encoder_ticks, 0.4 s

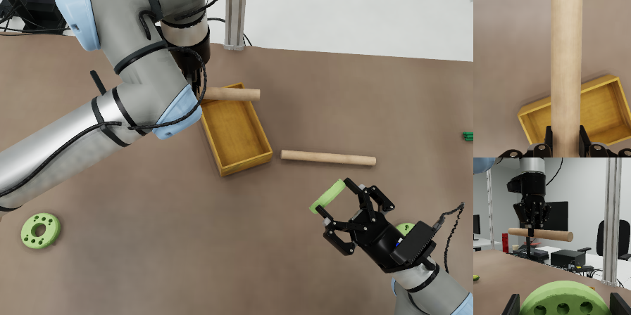R joints 18 -84 91 31 58 12, 412 -240 244, 72 70 0, 70 -72 0, 84. L joints -50 -155 -77 -73 -121 -143, 616 54 275, 0 0 -100, 100 1 0, 26. Camera 227 -29 834, 39 -2 -92, 4 -100 4
2258,1097,3080,2401,2704,2189,84,1476,284,1169,1213,670,421,26

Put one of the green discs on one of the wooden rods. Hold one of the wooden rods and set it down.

2258,1098,3079,2401,2704,2188,62,1521,228,1212,1212,699,566,8
